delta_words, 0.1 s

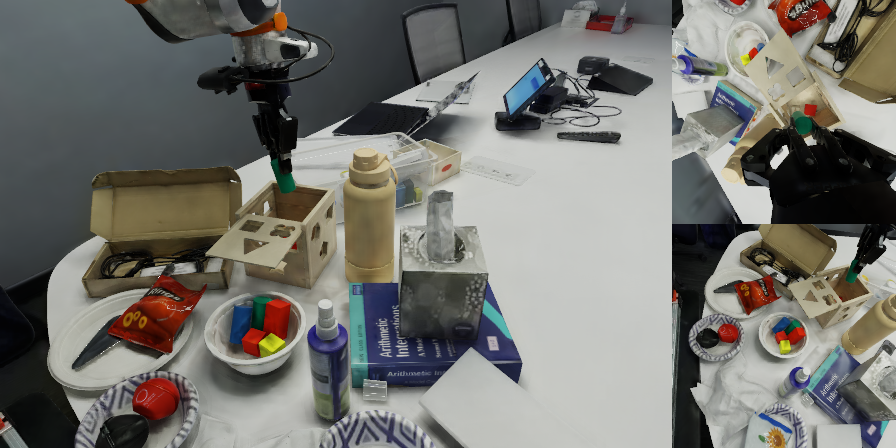R -110 339 748, 9 98 -18, -52 20 83, 30. Camera 558, -2 53 85, 100 4 0

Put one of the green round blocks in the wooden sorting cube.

R down 9 away 16 tipnear 2 cw 1 close 30
